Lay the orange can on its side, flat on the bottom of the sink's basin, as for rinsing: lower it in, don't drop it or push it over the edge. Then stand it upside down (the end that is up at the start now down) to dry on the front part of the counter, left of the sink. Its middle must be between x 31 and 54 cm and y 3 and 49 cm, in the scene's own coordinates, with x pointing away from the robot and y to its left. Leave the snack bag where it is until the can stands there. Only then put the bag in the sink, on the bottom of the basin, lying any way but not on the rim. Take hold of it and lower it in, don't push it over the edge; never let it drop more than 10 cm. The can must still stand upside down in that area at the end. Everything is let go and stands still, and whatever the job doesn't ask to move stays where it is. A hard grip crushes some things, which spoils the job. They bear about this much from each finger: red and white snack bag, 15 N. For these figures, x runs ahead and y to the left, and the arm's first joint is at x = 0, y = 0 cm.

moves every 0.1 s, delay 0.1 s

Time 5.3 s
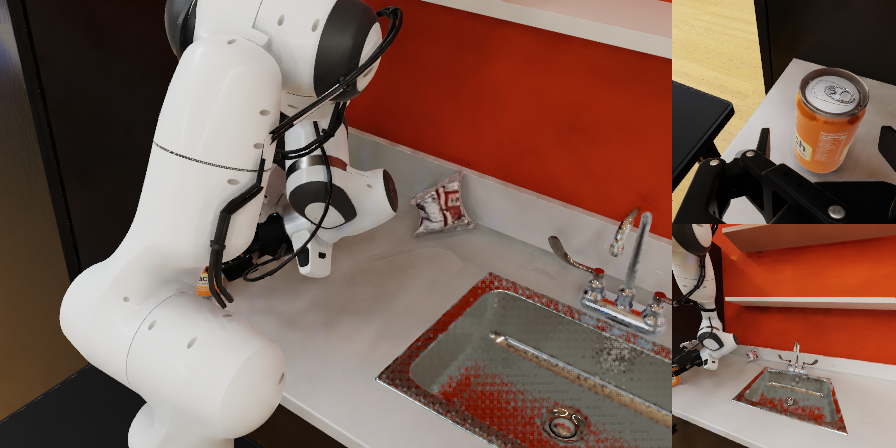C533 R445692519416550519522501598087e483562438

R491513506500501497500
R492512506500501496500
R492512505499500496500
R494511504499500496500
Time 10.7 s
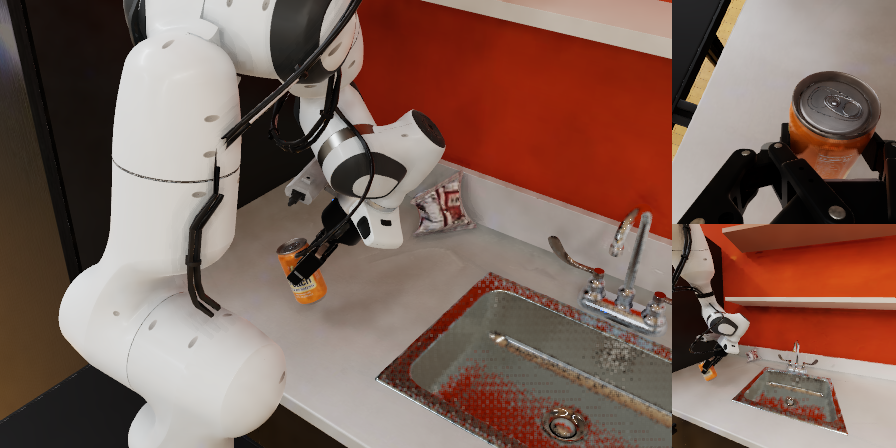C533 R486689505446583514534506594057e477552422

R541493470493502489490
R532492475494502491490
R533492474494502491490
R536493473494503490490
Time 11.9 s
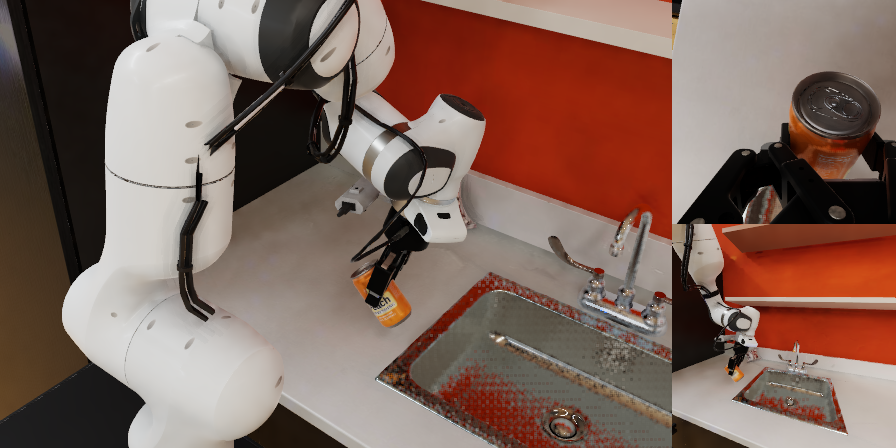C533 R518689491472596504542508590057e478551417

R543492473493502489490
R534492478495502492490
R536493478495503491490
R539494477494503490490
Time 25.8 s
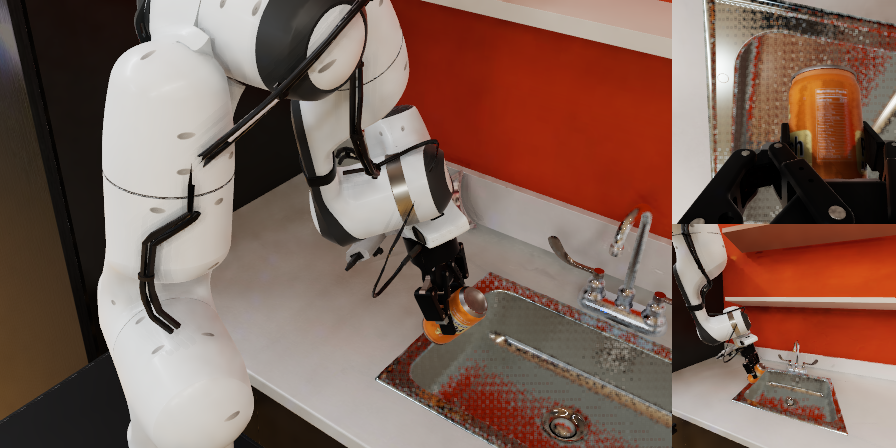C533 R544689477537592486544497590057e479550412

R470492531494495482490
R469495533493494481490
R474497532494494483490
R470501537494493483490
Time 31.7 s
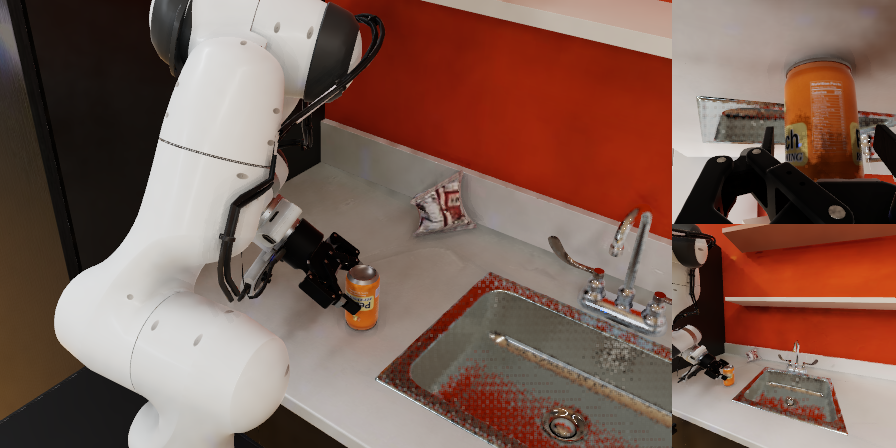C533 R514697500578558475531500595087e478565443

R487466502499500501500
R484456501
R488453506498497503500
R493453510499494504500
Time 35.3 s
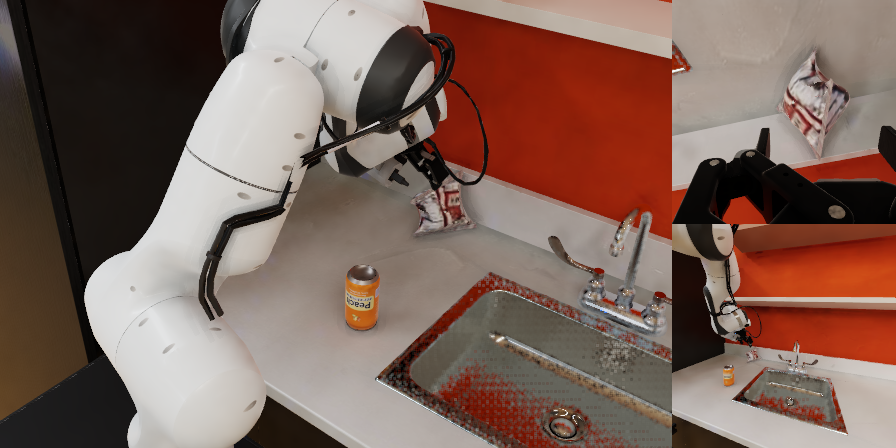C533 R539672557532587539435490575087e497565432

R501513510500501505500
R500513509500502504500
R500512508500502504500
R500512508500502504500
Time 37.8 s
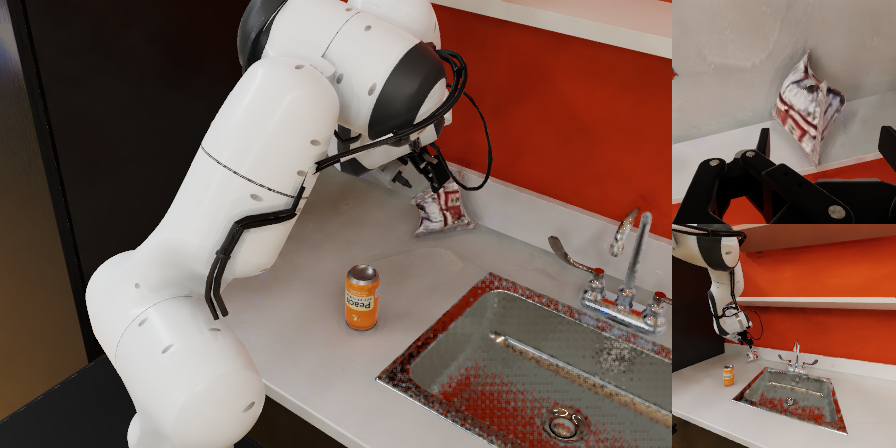C533 R540675560528588539436487576084e500569434

R497511504499501502460
R497516508499501504469
R495524513499501505478
R495528517499501505487
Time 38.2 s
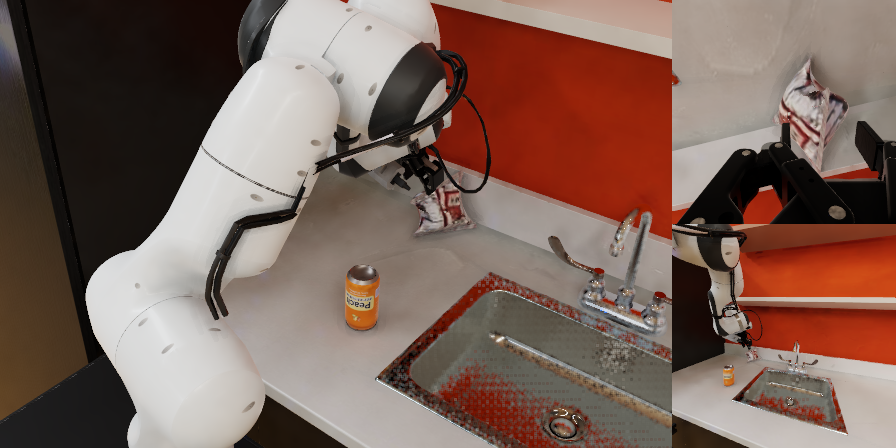C533 R539678559527589537437487577047e501570434

R496525518500500504500
R499523519501500503500
R501521518501500503500
R502518517
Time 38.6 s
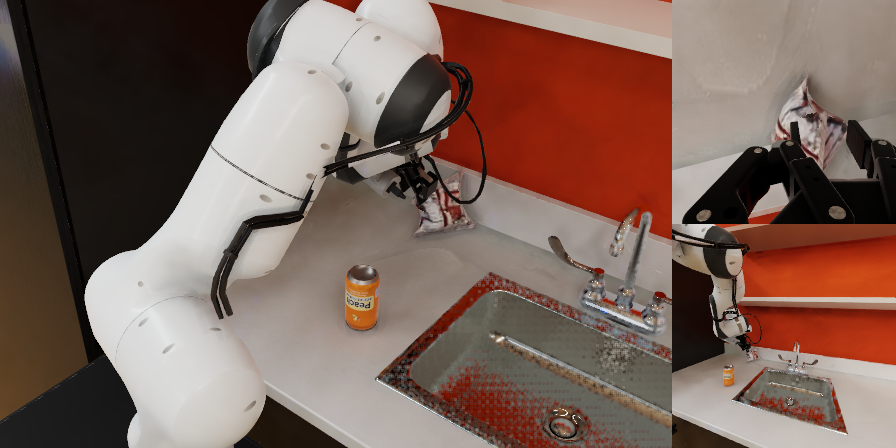C533 R537684560524590536438486577043e502573436

R503516516
R503515515501500501481
R503515514501500500481
R504515513501500500484
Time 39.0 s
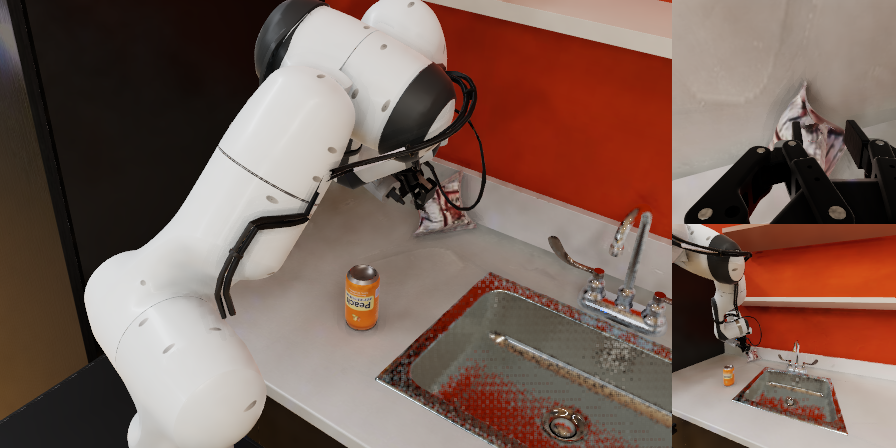C533 R537687561522591535438485577031e504575438

R504514513501500499494
R505512513
R505510513
R505508513
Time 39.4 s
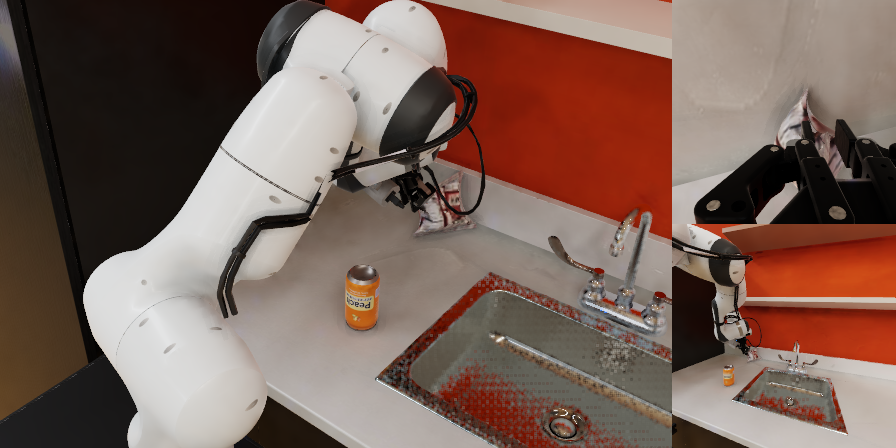C533 R536689561522591534438486578025e504576439

R505507513
R505506512
R505506512
R504506511
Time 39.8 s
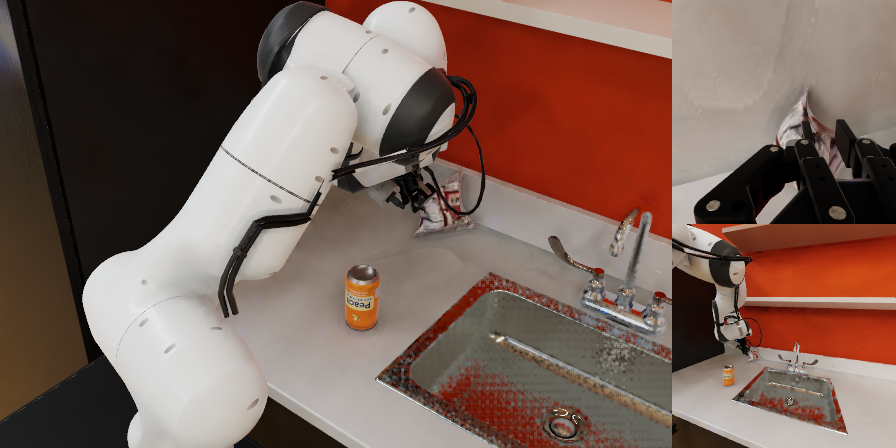C533 R537689562523591535438486577025e504577440

R502505509
R501502506
R501500503
R500498501
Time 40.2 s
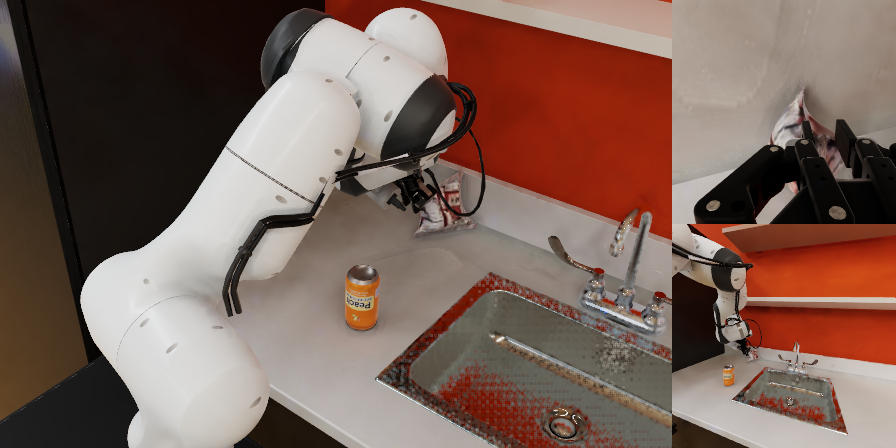C533 R538691564523591536438485577025e505579441

R500498499
R499498498
R499498498
R499499497
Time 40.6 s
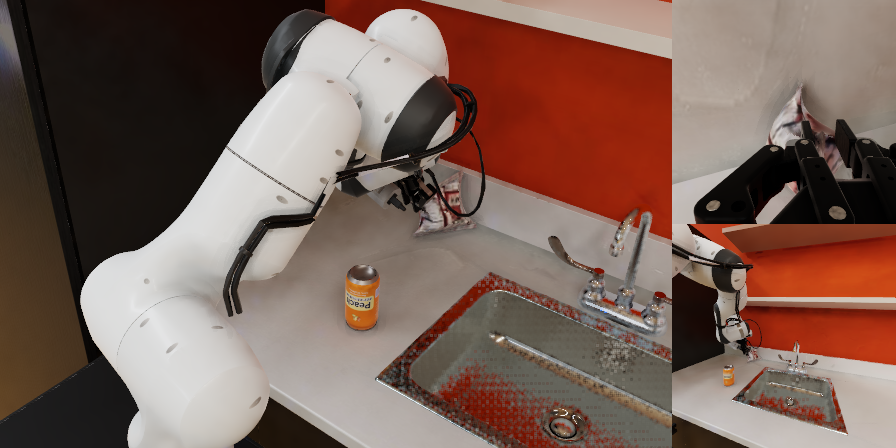C533 R538691565523590536438485577025e505579441

R499499497
R499499497
R499499497
R499499497
R499499497
R499499497
R499499497
R499499497
R500499498
R500499498
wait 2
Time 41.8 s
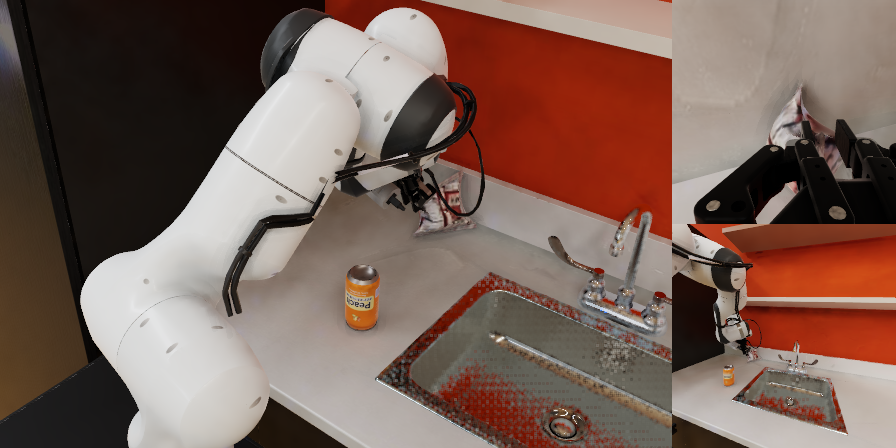C533 R537691564523590536438485577025e505579441

hold
hold
hold
R500500500500500500490
R499500500500500500490
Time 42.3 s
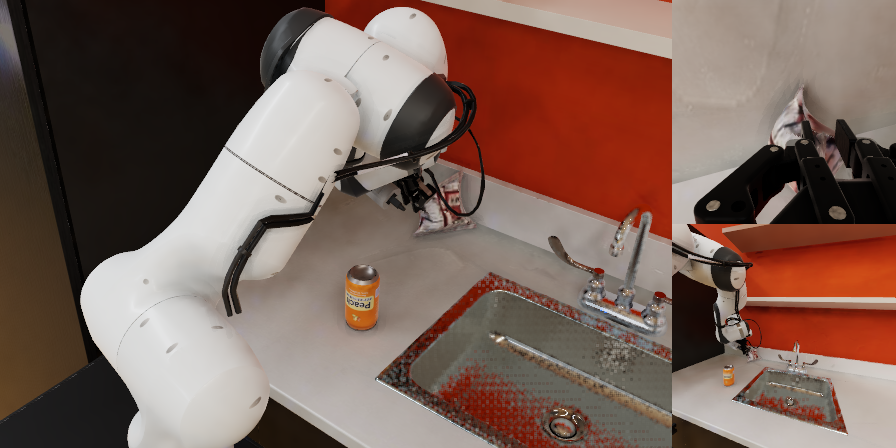C533 R538691564523590536438485577023e505579441

R499500500500500500493
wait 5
R498496498500501501500
R497491496499502502500
R494483491498505504500
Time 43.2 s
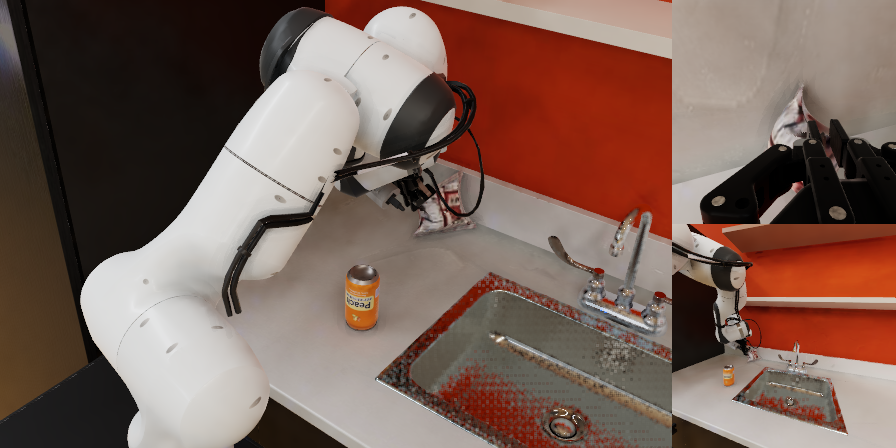C533 R537690564523590536439485578015e504578440

R492475486497508506500
R491475484497508506500
R491477484496507505500
R493486487497505504500
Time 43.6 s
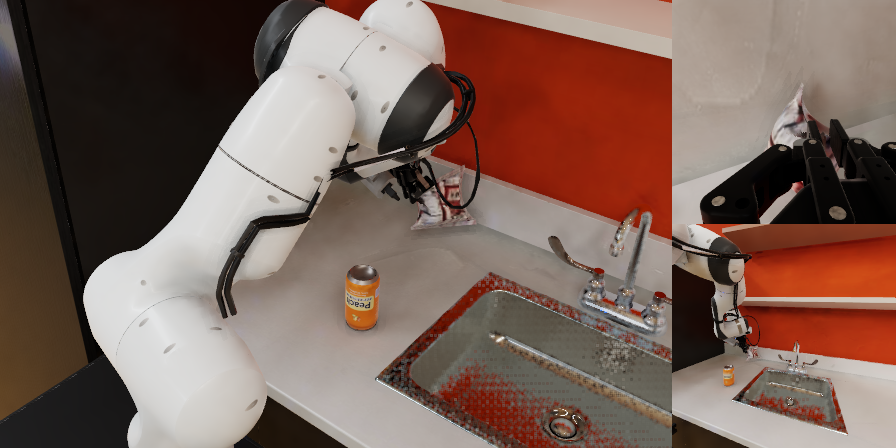C533 R536683561522591534444483581015e503574438

R494494490497503504500
R495499494497502503500
R496501496498502503500
R497501497498501503500
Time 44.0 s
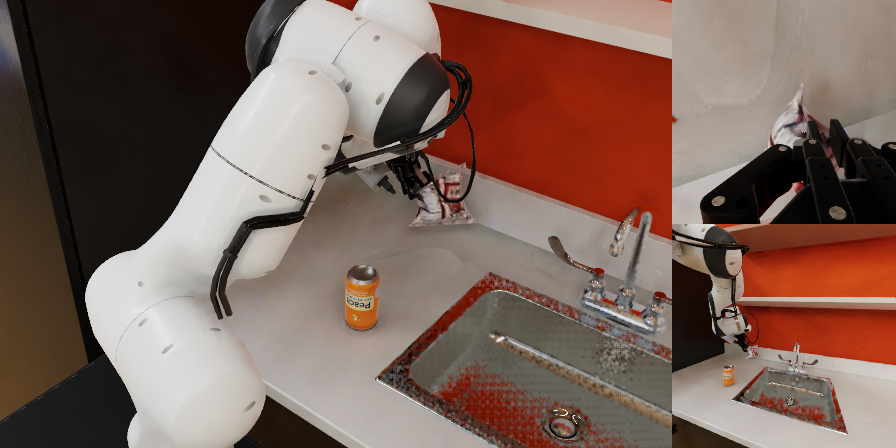C533 R535682560522592533446484582015e502572436

R497500498498501503500
R498499499
hold
hold
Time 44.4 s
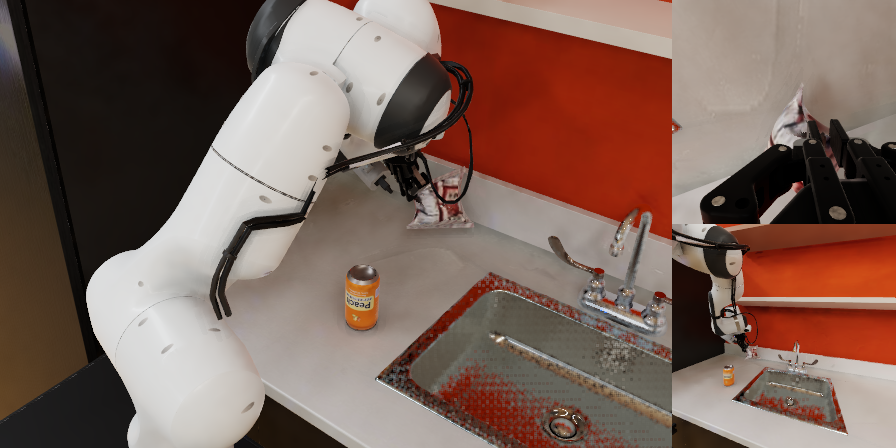C533 R534682559520593531448483584015e502572436

R502499501
R502499502
R502499502
R501499502
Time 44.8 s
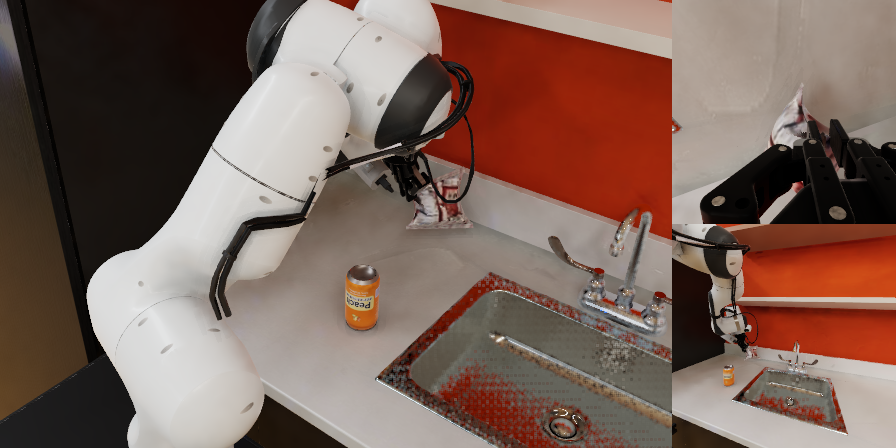C533 R534682559520593531447484583015e502572435

R501500502
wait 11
R499500496500501500500
R498499491500502501500
R497496478499505503500
R495493464498507504500
R495489451496511506500
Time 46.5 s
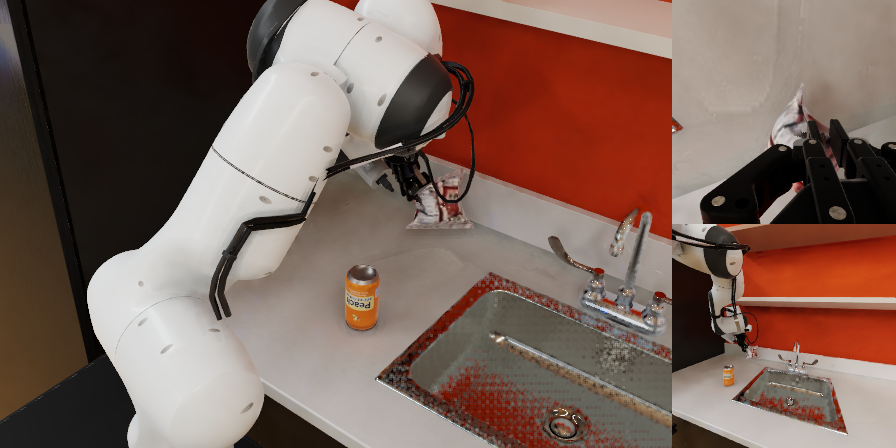C533 R534682557518594530450483585015e502570434

R496485441495513507500
R496484445495512506500
R498484443494513506500
R499484441494514507500
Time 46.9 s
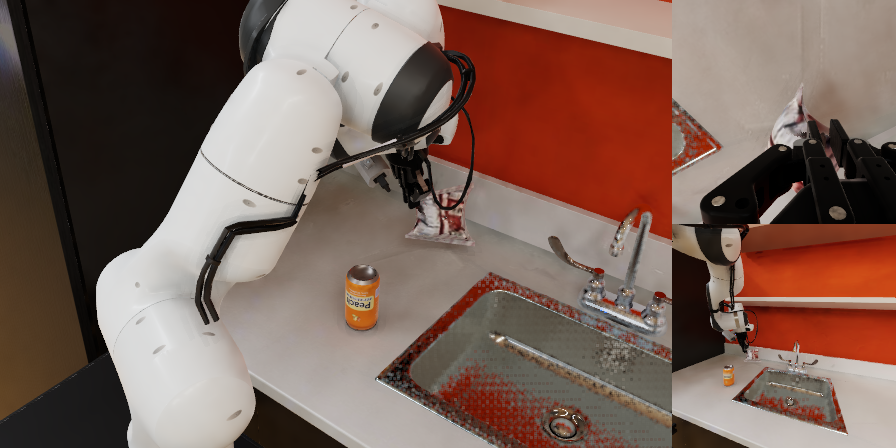C533 R535679545514596524462483591015e500565428

R499487448494512506500
R502487446494513507500
R503487444493515508500
R503489450494513507500
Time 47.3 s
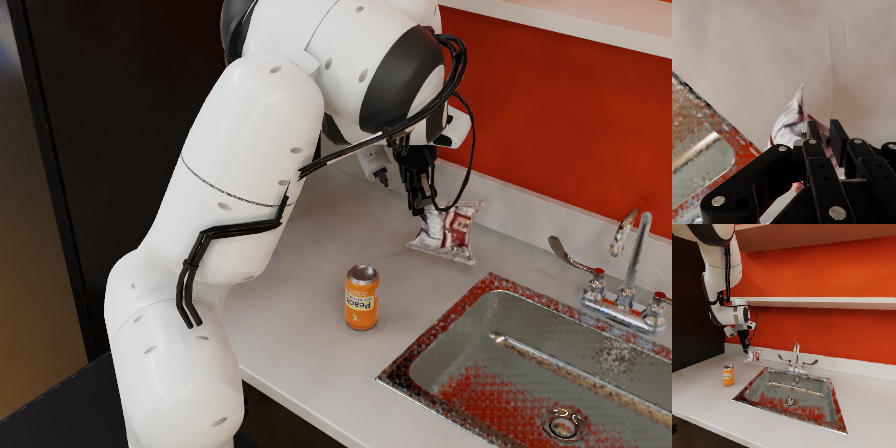C533 R535676534508598518475484595015e497560422

R507491448494513506500
R509494446494513506500
R509496449495512505500
R513499448495512505500
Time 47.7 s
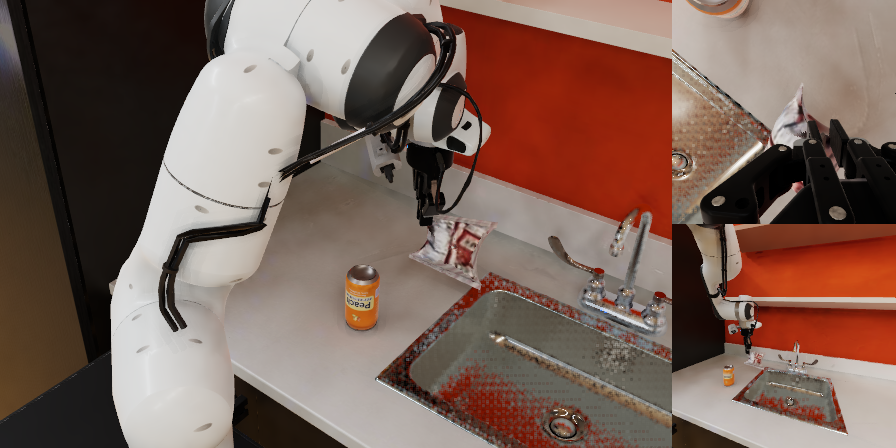C533 R538674522501599512489488599015e495557417

R515502447495511504500
R517504446495511504500
R519507445495511504500
R520508445495510504500
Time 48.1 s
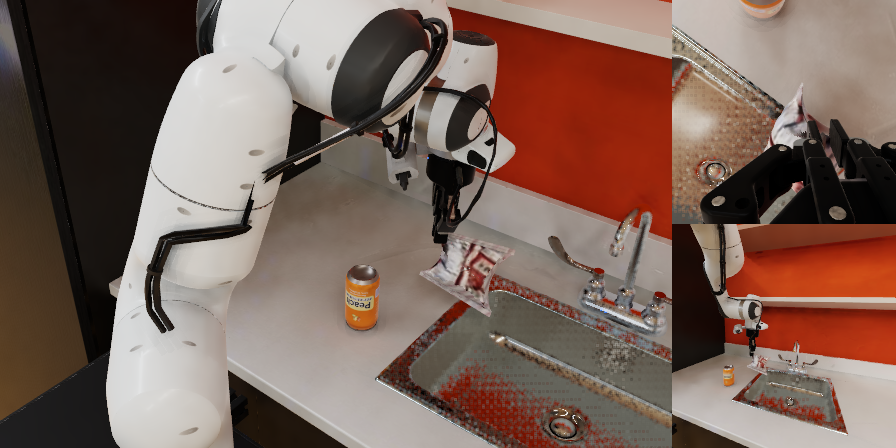C533 R543675510495600508500492600015e494555413

R521509445496510504500
R516506457497508502500
R515509458497507502500
R514512457496507502500
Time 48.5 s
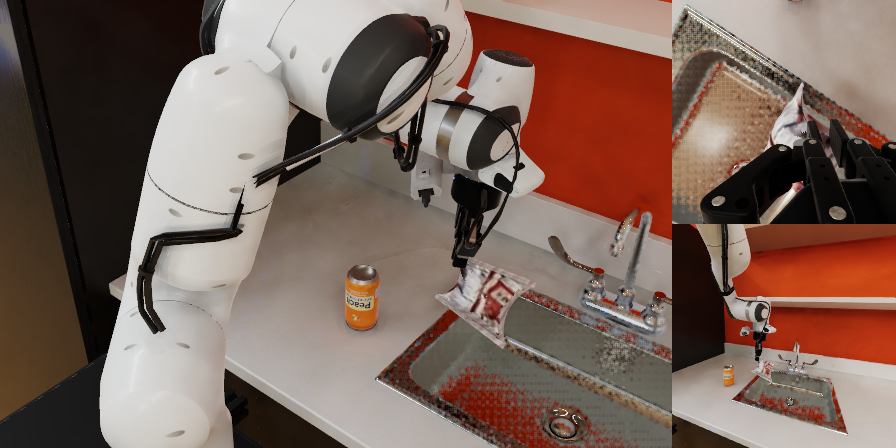C533 R549678498490599506509495599015e495555410

R516516454496507502500e496497496
R517523454496507502500e502500496
R516529457497506502500
R513533463498505501500
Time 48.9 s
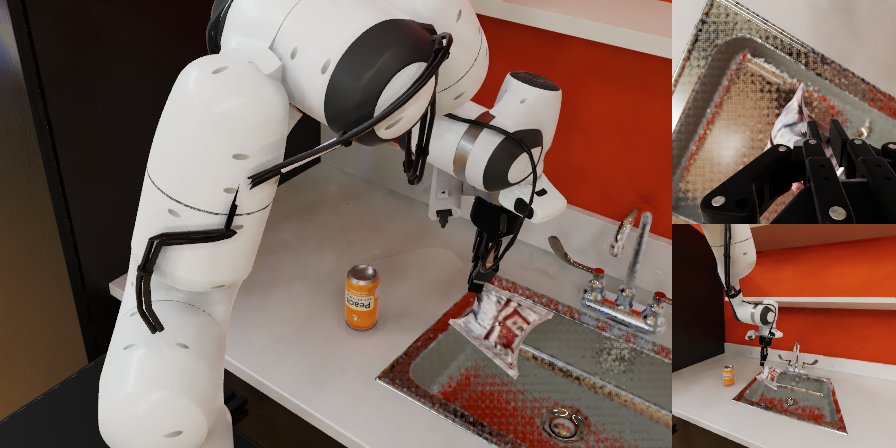C533 R555684485487599503516499599015e497556408

R511539470498503499500
R511544474498501498500
R511544477498500496500
R510546481494498494500
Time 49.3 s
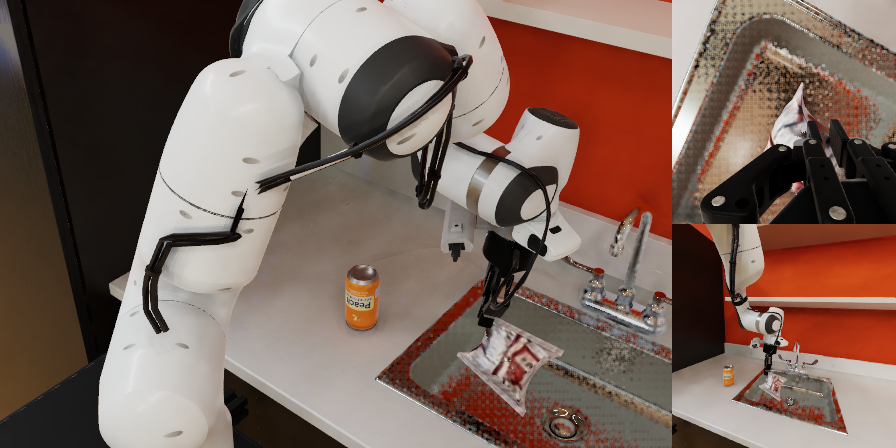C533 R558694477485599501517501599015e502559408

R509546483491497492500
R506543489486497489500
R505539495484496487500
R505526500488498489500
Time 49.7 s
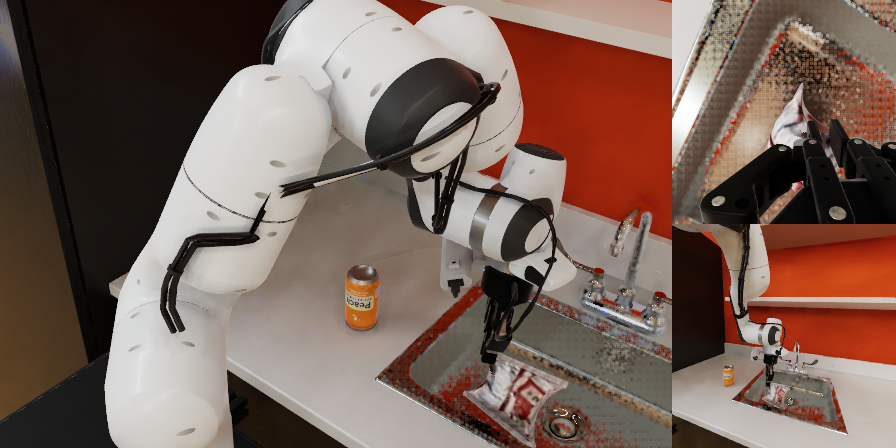C533 R559707472492599489512512599015e507563412

R506522502489498489500
R509519499489498489500
R510518496488498489500
R508514496491499492500
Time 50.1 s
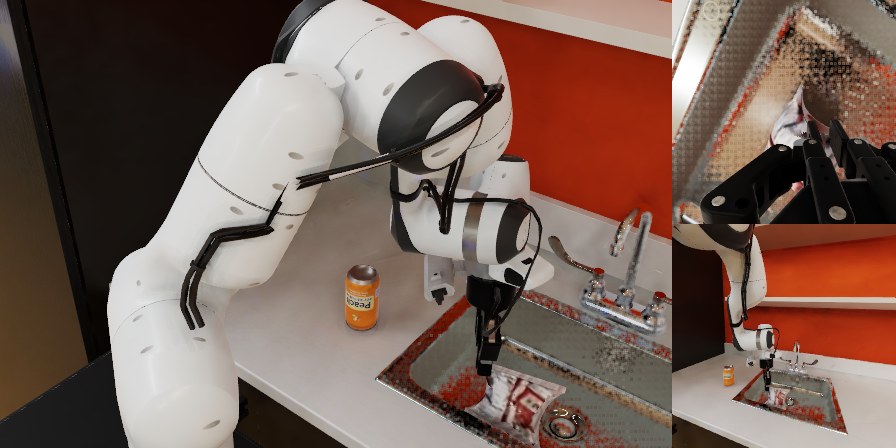C533 R559713473501598479509520597015e508566418

R507513497492499493500
R508511497493500493500
R508511496493500492500
R507511497493499492500
